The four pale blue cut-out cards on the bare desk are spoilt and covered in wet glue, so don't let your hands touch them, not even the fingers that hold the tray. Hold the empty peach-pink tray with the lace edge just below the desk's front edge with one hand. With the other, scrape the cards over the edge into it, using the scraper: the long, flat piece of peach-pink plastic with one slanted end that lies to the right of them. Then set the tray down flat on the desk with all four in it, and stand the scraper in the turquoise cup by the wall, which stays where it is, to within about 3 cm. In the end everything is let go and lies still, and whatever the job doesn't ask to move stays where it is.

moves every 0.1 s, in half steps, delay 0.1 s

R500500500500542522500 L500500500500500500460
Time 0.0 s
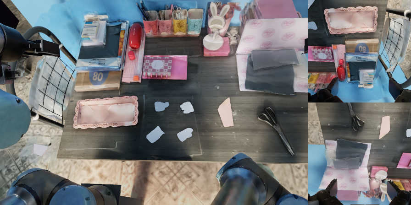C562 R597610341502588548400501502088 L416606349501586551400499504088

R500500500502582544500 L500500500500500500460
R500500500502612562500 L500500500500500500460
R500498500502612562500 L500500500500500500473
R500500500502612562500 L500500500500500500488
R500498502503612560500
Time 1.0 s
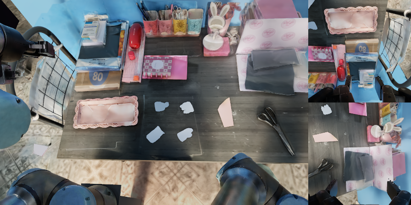C562 R597610341502588548524453585088 L416606349501586551400499504044

R500500500503612560500
R500498502502612562500
R500500500502612562500
R500500500500572540500
R500500500501530516500
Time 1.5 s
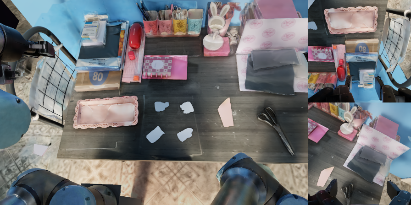C562 R597610341502588548595483528088 L416606349501586551400499504044

hold
hold
hold
hold
R501514506498500502500
R500550520493502505500
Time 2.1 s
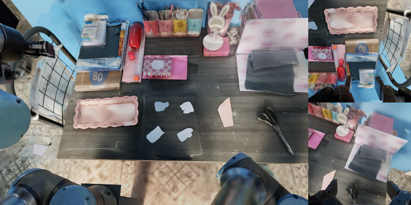C562 R597610341502588548597486521088 L416606349501586551400499504044

R494606540485504511500
R479664552477506514500
R457710554468508515500
R430742540465510513500
R404760515463510509500
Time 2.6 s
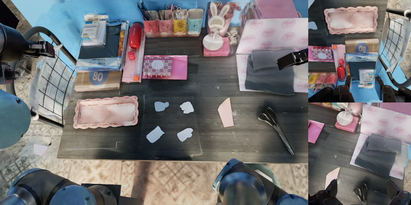C562 R594636350496593537598496519088 L416606349501586551400499504044

R387760484461510505500
R382746453464510499500
R388716428466508495500
R405676415473506491500
R429628421481504492500
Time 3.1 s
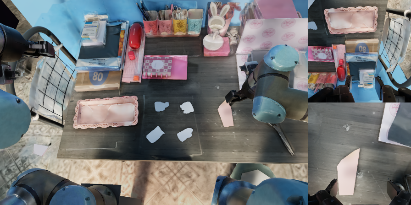C562 R568696343496600507599503510088 L416606349501586551400499504044

R459578444489504493500
R482534474494502495500
R497508494
hold
hold
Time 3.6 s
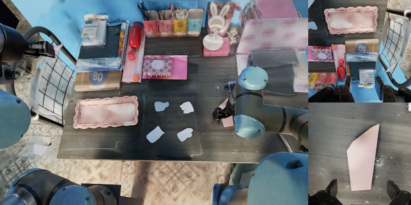C562 R561710334500600500600500508088 L416606349501586551400499504044

hold
R500502502500500500464
R500506502500500500464
R500510502500500500465
R498510500500500500480
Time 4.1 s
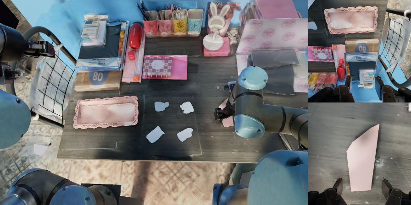C562 R561710335500600500600500508064 L416606349501586551400499504044

R498510498500500500495
R498508498
R498508500
R498508500
R498508498
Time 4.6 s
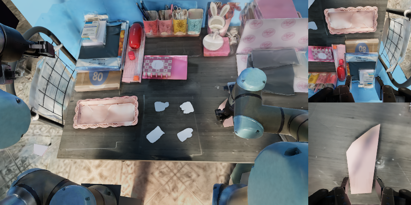C562 R561712335500600500600500508052 L416606349501586551400499504044

R500506498
R500506498
R500506500
R498508500
R498508498
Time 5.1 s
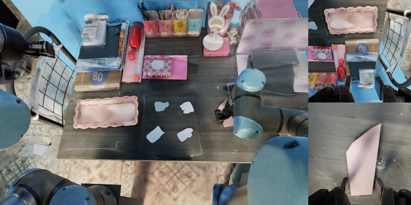C562 R561713335500600500600500508052 L416606349501586551400499504044

R498508498
R500506498
R500506498
R500504498
hold
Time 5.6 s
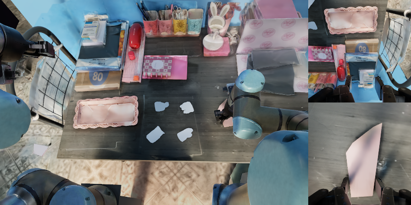C562 R560714335500600500600500508052 L416606349501586551400499504044

hold
hold
R500500500500500500482
R500500500500500500482
R500500500500500500482
R500500500500500500488
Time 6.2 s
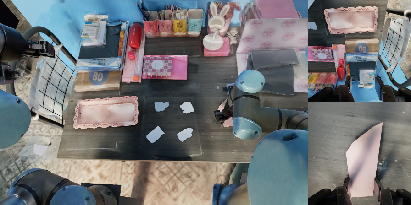C562 R560715335500600500600500508046 L416606349501586551400499504044

R500498500500500500488
R500496500500500500488
R500486500
R500476500
R496468498503504514490
R495468491505506529490
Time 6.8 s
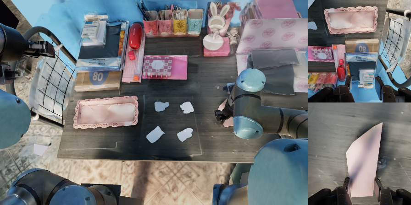C562 R560712334499600500600501508046 L416606349501586551400499504044

R495478493506506527490
R495478491504506526490
R493476489503508528490
R495478491504508526490
R493480491506508527490
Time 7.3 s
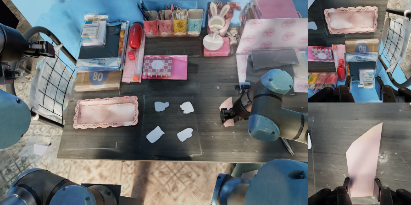C562 R559707333479598503598520503046 L416606349501586551400499504044

R493478489505508531490
R495478489504508526490
R495478491504508524490
R493476489503508528490
R497478492506508525490
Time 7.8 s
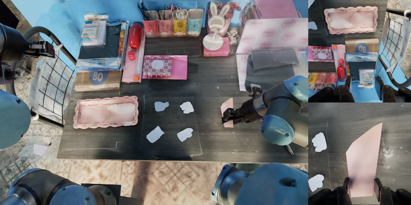C562 R558702330458590508591542498046 L416606349501586551400499504044

R495478491504506526490
R493476489505508529490
R495478491504508526490
R497478494506508525490
R495476489503508528490
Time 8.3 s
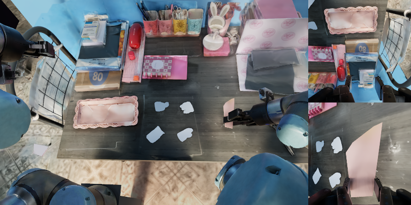C562 R556697328440579514579561494046 L416606349501586551400499504044

R497478492506508527490
R498488496503504512490
hold
hold
hold
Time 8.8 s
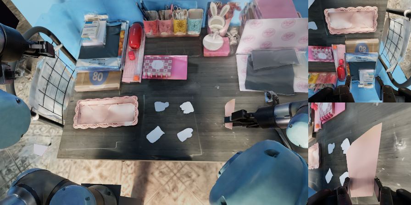C562 R556694326432571518571570493046 L416606349501586551400499504044

hold
L511504507500502498500
L541514530499504492500
L591532560495508486500
L641552585490512477500
L686572597487516471500
L724594597481520466500
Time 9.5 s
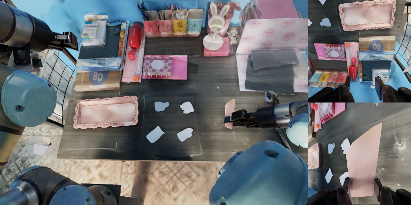C562 R556694326432571518571570493046 L434612361513587547401509510044

L757616586477522464500
L778634561473524463500
L680590528482514476500
L684602507478516476500
L708622487472518473500
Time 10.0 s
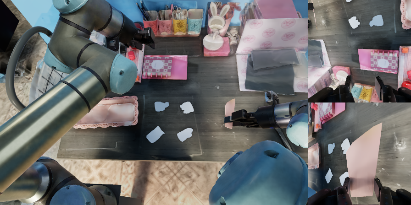C562 R556694326432571518571570493046 L486635375541586529409536521044

L682610484476518478500
L666610463476516480500
L672624437472518479500
L720670401460524476500
L681656388462524480500
